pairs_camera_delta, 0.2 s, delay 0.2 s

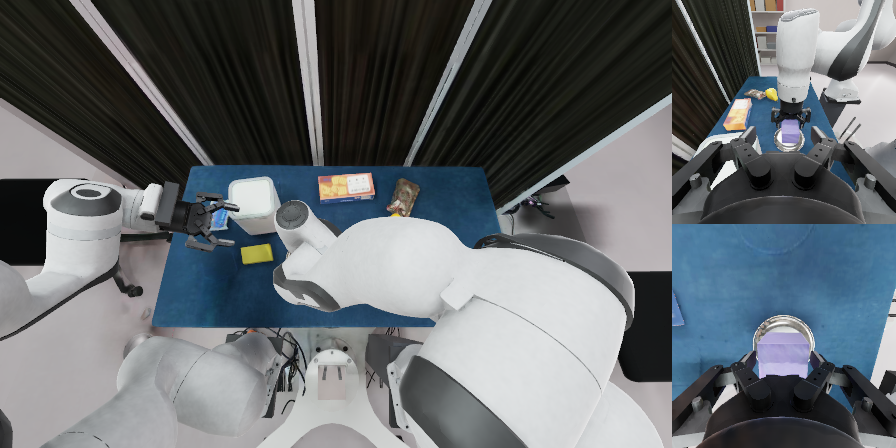R -96 97 822, -2 36 93, 1 93 -36, 85. L -260 4 649, 87 18 46, 1 93 -37, 85. Camera 875, 1 -36 -93

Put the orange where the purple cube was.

R: position x=+1 y=-1 z=-5 rotation rx=-0.1 ry=+0.1 rz=-0.1 grip=+1 | L: position x=+0 y=+0 z=+0 grip=+1
